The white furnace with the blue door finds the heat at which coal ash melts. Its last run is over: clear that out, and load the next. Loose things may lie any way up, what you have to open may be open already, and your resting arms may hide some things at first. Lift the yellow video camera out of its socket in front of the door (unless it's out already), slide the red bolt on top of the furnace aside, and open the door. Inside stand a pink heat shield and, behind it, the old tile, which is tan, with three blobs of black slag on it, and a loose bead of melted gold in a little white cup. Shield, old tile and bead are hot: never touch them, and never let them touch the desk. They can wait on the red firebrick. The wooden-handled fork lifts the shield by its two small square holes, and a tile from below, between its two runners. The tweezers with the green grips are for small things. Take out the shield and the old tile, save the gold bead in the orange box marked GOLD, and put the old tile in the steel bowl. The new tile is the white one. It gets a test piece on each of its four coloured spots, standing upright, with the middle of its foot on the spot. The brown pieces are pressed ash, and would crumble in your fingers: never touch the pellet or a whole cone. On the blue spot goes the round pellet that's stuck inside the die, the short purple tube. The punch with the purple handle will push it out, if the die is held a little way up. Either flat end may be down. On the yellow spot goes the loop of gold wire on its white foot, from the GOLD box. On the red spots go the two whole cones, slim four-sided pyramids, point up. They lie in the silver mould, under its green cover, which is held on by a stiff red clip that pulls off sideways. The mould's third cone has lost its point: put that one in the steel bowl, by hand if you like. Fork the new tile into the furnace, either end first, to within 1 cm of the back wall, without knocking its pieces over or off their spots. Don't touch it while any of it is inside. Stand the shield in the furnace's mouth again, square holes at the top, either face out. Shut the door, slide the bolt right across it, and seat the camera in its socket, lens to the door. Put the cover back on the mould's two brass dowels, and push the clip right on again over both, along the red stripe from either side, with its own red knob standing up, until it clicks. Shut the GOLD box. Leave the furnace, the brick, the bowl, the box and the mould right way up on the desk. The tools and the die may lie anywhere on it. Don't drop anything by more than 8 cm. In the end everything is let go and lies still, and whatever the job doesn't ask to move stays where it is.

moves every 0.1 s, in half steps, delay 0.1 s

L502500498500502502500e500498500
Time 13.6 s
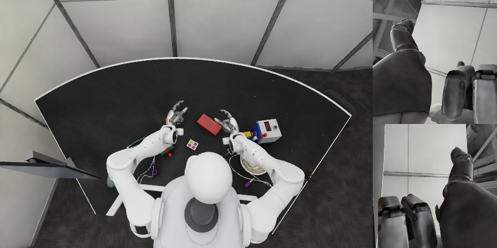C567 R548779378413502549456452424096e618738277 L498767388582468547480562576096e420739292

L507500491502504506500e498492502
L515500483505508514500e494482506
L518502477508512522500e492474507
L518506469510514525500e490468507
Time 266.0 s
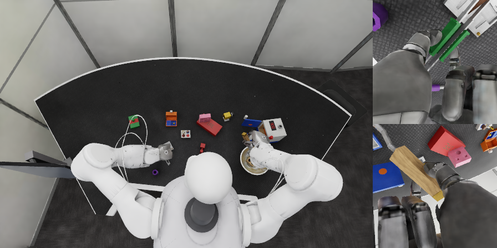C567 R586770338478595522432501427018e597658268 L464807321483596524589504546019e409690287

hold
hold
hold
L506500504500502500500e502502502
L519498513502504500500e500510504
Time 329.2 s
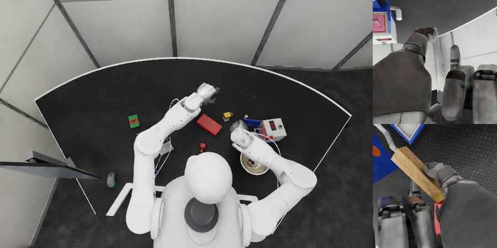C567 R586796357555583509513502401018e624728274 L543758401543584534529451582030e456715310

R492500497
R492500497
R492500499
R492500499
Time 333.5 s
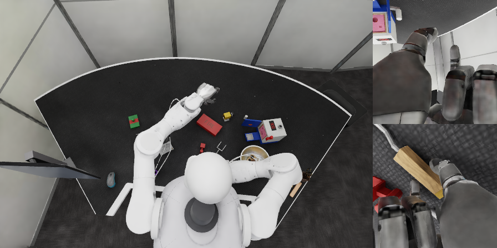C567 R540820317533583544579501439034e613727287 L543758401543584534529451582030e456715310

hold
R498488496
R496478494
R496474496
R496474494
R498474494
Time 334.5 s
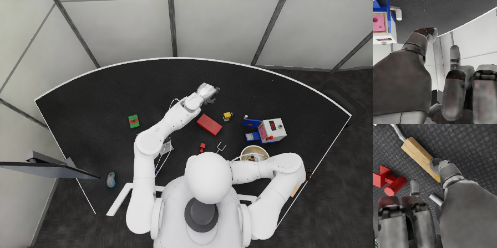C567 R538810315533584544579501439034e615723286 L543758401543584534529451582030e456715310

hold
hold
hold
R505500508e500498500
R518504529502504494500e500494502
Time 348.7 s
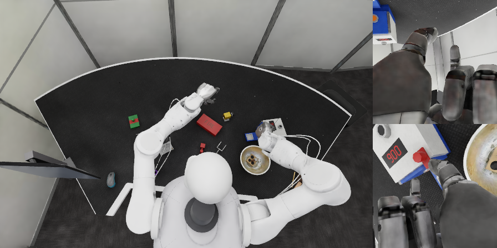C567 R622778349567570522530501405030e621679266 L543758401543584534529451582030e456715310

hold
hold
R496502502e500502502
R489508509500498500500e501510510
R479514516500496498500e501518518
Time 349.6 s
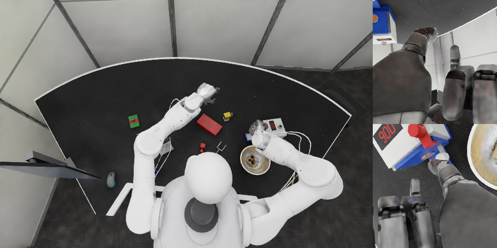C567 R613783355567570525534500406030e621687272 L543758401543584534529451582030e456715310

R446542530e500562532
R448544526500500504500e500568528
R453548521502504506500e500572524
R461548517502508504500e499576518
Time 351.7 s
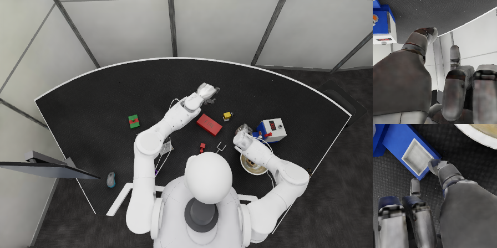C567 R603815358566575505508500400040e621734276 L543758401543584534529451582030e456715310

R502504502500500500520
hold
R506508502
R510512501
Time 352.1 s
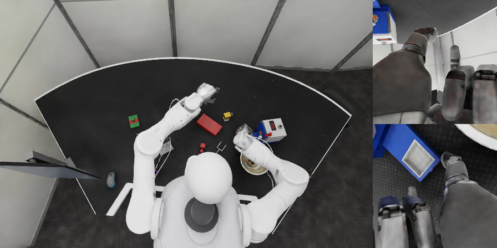C567 R603815358567574505507500400068e621734276 L543758401543584534529451582030e456715310

R512514499
R512512501
R512512501
R512512501
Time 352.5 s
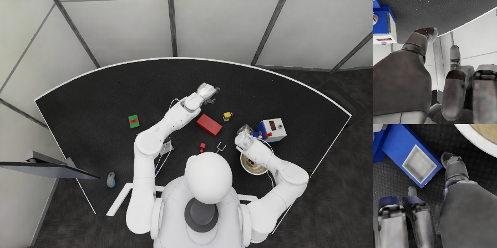C567 R606818359567574505507500400068e621735275 L543758401543584534529451582030e456715310

R506508500500500500494
R500506500500500500494
R500506500
R500506500
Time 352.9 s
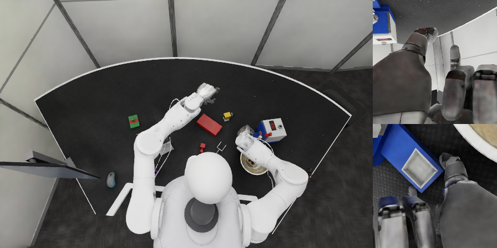C567 R607820358567574505507500400064e621735275 L543758401543584534529451582030e456715310

R500504502500500500479
R500500502500500500479
R500500500500500500490
R500500500500500500490
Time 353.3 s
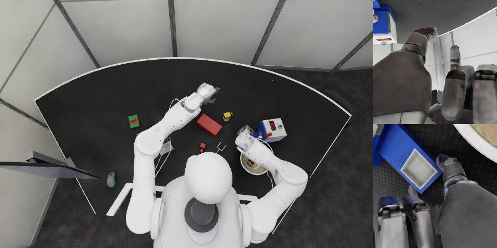C567 R607820358567574505507500400055e621736275 L543758401543584534529451582030e456715310

R498500500502500500490
hold
hold
R496500500
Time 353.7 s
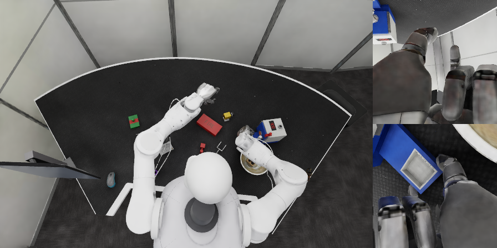C567 R607820358567574505507500400055e621736275 L543758401543584534529451582030e456715310

R496500500
R492500499
R488500499
R486500499
R484500499
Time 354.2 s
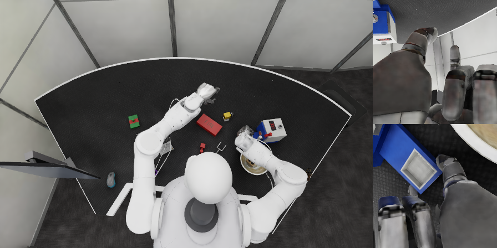C567 R607820358568573505507501400055e620736275 L543758401543584534529451582030e456715310

R482500499
R482500499
R482500499
R480502499
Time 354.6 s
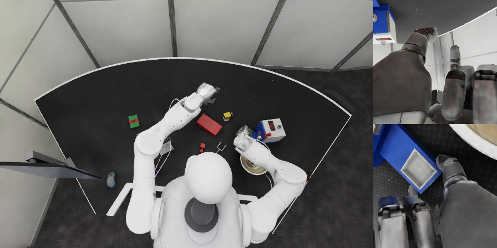C567 R606820358568573505506501400055e620736276 L543758401543584534529451582030e456715310

R484502499
R484500499
R482500499
R482500499
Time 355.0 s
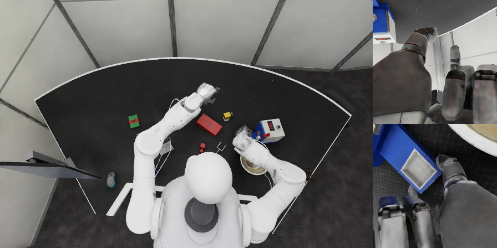C567 R604820358568573505506500400055e620737276 L543758401543584534529451582030e456715310

R482500499
R482502499
R484502501
R484500501
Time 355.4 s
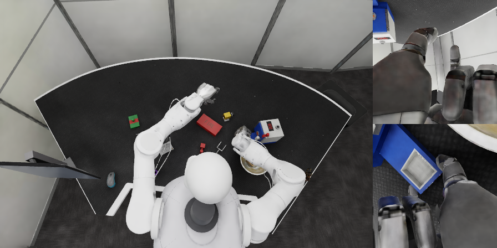C567 R603820358568573505506500400055e619737276 L543758401543584534529451582030e456715310

R482500499
R482500499
R482500499
R480502499
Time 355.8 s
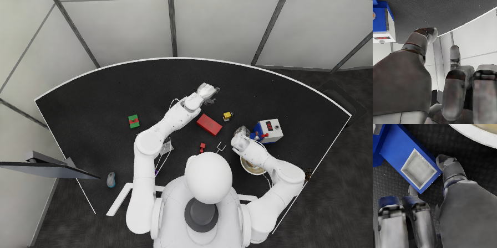C567 R602820357568573505506500400055e619737277 L543758401543584534529451582030e456715310

R482502499
R486500501
R488500501
R488500501
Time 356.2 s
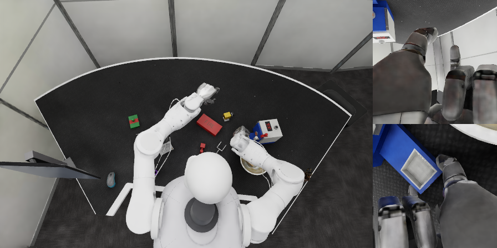C567 R601820357568573505506500400055e618737277 L543758401543584534529451582030e456715310

R488500501
R488500501
R488500501
R488500501
R488500501
R488500501
R488500501
R488500501
R488500501
R488500501
R490500501498498502517
R492500501498498502517
R492498501500500502510
R504498500
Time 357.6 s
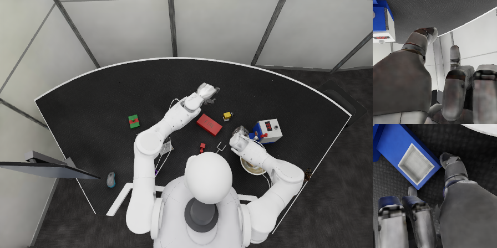C567 R599820358567574505508500400065e618737277 L543758401543584534529451582030e456715310

R496490498
R486482499
R482478499
R482480497
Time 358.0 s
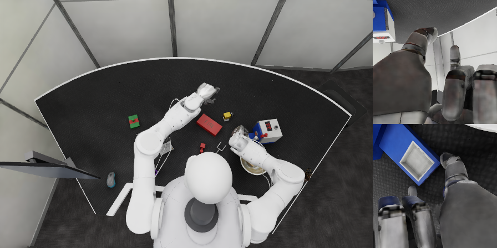C567 R597817357567574505507500400065e618737277 L543758401543584534529451582030e456715310

R484480499
R482480499
R490488499e500508496
R498496498e502508494
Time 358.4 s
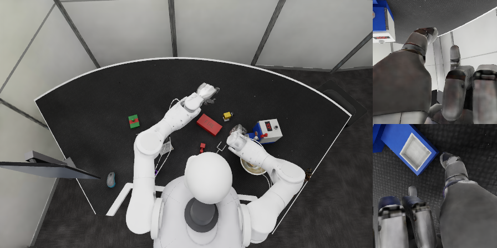C567 R593813357567574505507501400065e618736278 L543758401543584534529451582030e456715310

hold
hold
hold
R495494514498496502500e497494508
R476472550498490506500e484482527
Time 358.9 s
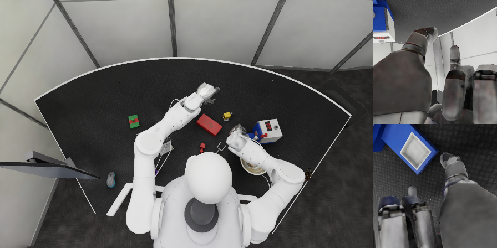C567 R593813358567574505507500400065e618736278 L543758401543584534529451582030e456715310

R454442588501482510500e469468546
R442418608501476510500e460454557
R443406604500474506500e456448555
R452408584500476504500e461450543
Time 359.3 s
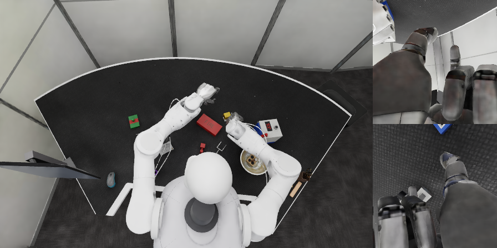C567 R583800376560578513521500402065e612730287 L543758401543584534529451582030e456715310

R469438548500484502500e476466526
R487476519e491486511
R498498504
hold
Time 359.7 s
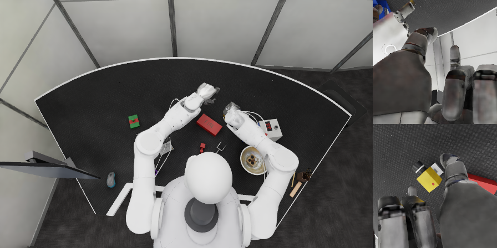C567 R578789385558579519531501405066e607723292 L543758401543584534529451582030e456715310

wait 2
R494506504e490502505
R481524519e469510518
R466540532e446518530
R458544535e434520531
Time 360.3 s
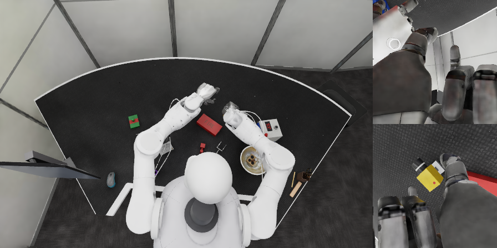C567 R576793388558579519531501405066e603725294 L543758401543584534529451582030e456715310

R460538531e436518527
R469524520e455512517
R486508507e482504505
hold
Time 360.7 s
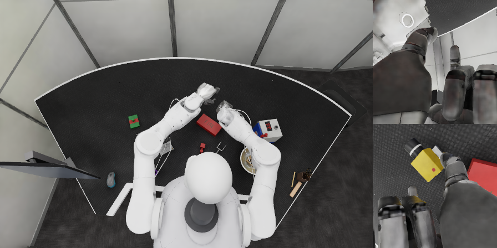C567 R569799394558579519531501405066e592728299 L543758401543584534529451582030e456715310

hold
hold
hold
R504512500500502500483
R506522502500502500483
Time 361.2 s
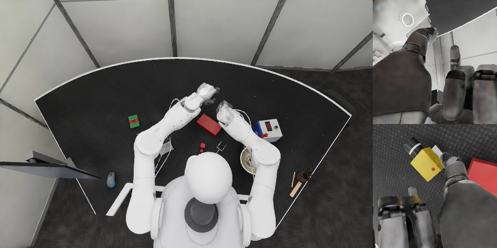C567 R569800394558579519530501405062e592728299 L543758401543584534529451582030e456715310

R504518500500500500493
R504516502
R506518504e490496505
R504516502e490494505
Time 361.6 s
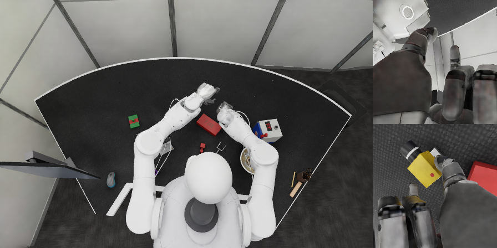C567 R570804394558579519530501405050e591730299 L543758401543584534529451582030e456715310

R504512504
R506514502
R506514500
R504510502
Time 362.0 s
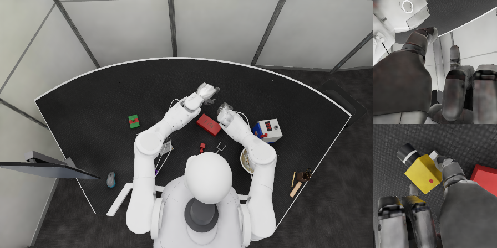C567 R572807394558579519530501405050e589730300 L543758401543584534529451582030e456715310

R500504502500500500471
R500500500500500500471
R500500500500500498491
R500500500500500498491
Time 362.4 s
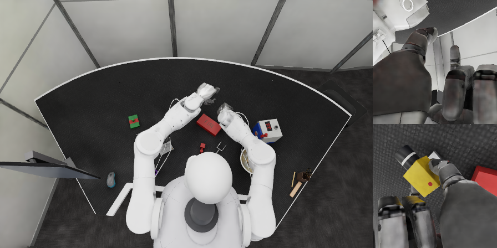C567 R572808395558579519530501405032e589730300 L543758401543584534529451582030e456715310

R500500500500500500491
R500488500
R500476500
R500470500
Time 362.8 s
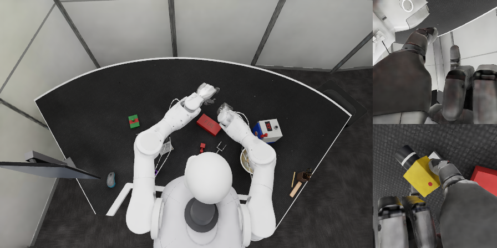C567 R572806394558579519530501405032e589729300 L543758401543584534529451582030e456715310

R500472500
R502476502
R502488500
hold
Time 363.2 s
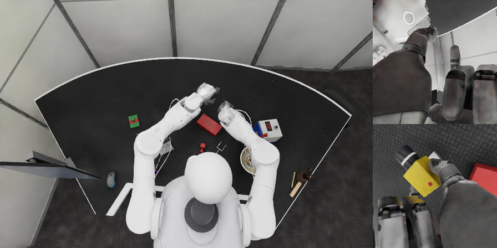C567 R572801394558579519530501405032e591727300 L543758401543584534529451582030e456715310

hold
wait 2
R504496500e504496500
R516486497504500498490e518484497
R531478488508500495490e535468489
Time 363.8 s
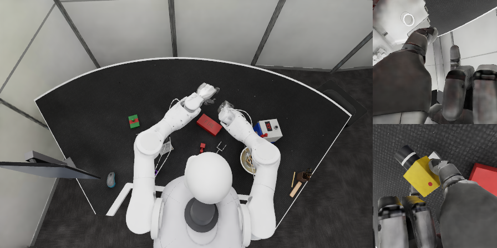C567 R573800394558579519530501405032e593725299 L543758401543584534529451582030e456715310

R548476474508500493490e551456482
R563480457508502493490e560450474
R574488439506508496490e566446465
R578500420500512500490e565448459
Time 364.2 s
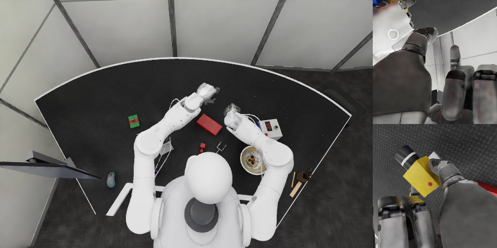C567 R583796386562575522529505404032e604716295 L543758401543584534529451582030e456715310

R575508406498514502490e561454454
R567512401496516502490e555460452
R553514406494516504490e545470455
R537510423496514504490e533478464
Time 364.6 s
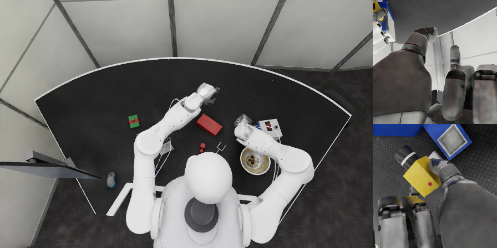C567 R598798366563576514518503402032e615707286 L543758401543584534529451582030e456715310

R519508455498508504490e519488479
R507502485e507496491
hold
hold
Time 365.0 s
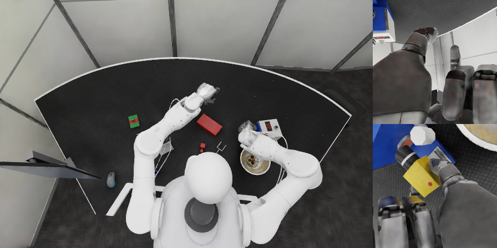C567 R602799358562578509513502401032e620705281 L543758401543584534529451582030e456715310

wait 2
R498506498
R498514498
R500520500
R500520500
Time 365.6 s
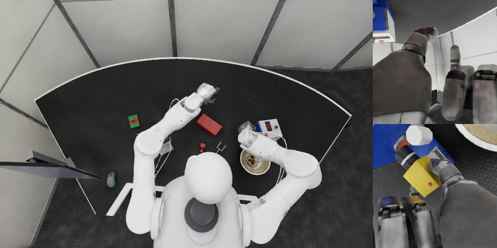C567 R602801358562578509513502401032e619705282 L543758401543584534529451582030e456715310

R500520500
R500522502
R500514500
R498508498e506518496
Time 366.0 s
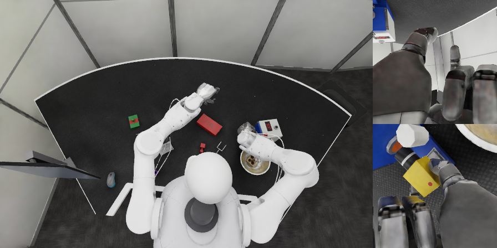C567 R602805358562578510513502401032e618708283 L543758401543584534529451582030e456715310

R498504500e506516496
hold
R500502500498500498521
R500502500498500498521
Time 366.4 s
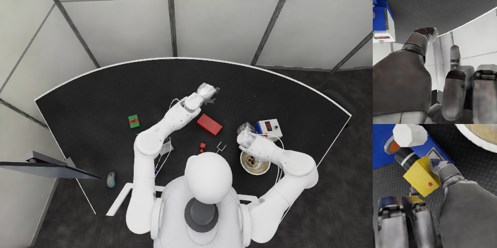C567 R602806358562578510513502401034e619710283 L543758401543584534529451582030e456715310

R500502498500500500513
hold
hold
hold
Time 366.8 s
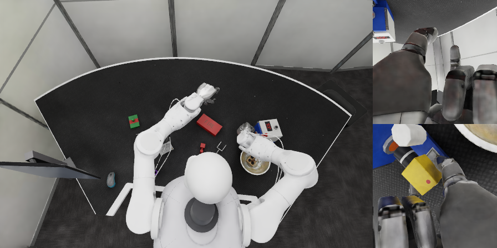C567 R602806358562578509513502401048e619709283 L543758401543584534529451582030e456715310

hold
R492490499
R486480499
R484478499
R484478497
R486482497
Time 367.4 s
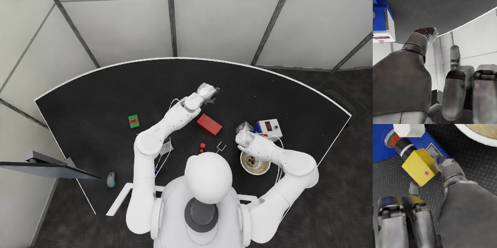C567 R599802357562578510513501401048e619708282 L543758401543584534529451582030e456715310

R486482499e507506491
R484480497e509508491
R484480495
R484478497
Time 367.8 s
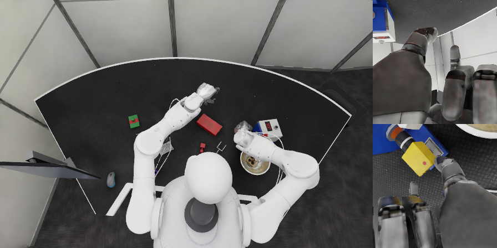C567 R595798357562578509513501401048e620708281 L543758401543584534529451582030e456715310

R488482499
R494490500
hold
hold
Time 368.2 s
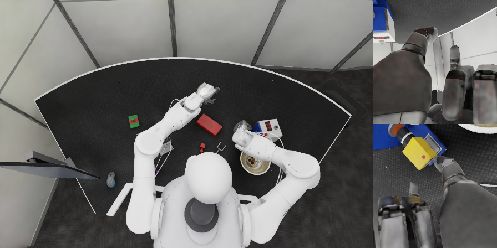C567 R594796357562578510513502401048e620707281 L543758401543584534529451582030e456715310

hold
L482508507496494496500e490504499
L433528523487482491500e468512496
L366554540479466485500e437522492
L301578546470452480500e411530482
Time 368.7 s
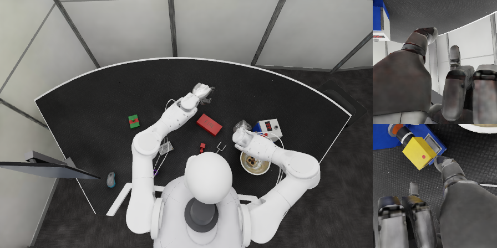C567 R593796357562578509513501401048e620707281 L533762405544584533519456588030e451717309

L250600538462442477500e394534470
L215614518460432475500e385534456
L196618486460426475500e381530440
L188616452462426477500e383524428
